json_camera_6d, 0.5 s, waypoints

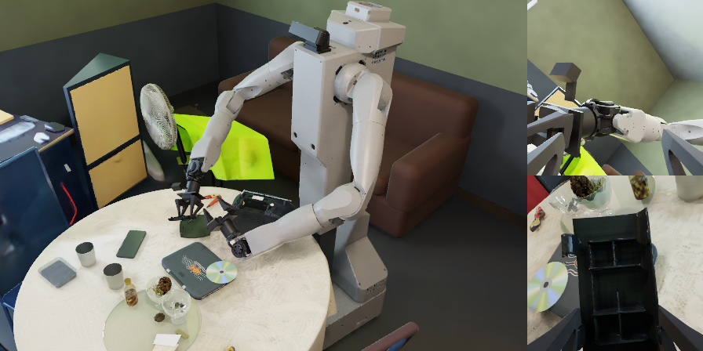R -314 162 1907, -16 89 -43, -85 10 52, 57. L -199 113 1819, -56 -78 28, 73 -63 -27, 76. Camera 1364, 0 -83 -56
{"right": {"position": [-0.314, 0.162, 1.907], "rotation": [-0.503, -0.448, -0.739, -0.850, 0.100, 0.517], "gripper": 0.057}, "left": {"position": [-0.199, 0.113, 1.819], "rotation": [-0.386, -0.049, -0.921, 0.731, -0.626, -0.273], "gripper": 0.076}}

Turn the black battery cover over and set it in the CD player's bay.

{"right": {"position": [-0.250, 0.109, 1.879], "rotation": [-0.612, -0.713, -0.343, -0.778, 0.465, 0.422], "gripper": 0.050}, "left": {"position": [-0.199, 0.114, 1.819], "rotation": [-0.385, -0.049, -0.921, 0.730, -0.627, -0.272], "gripper": 0.077}}
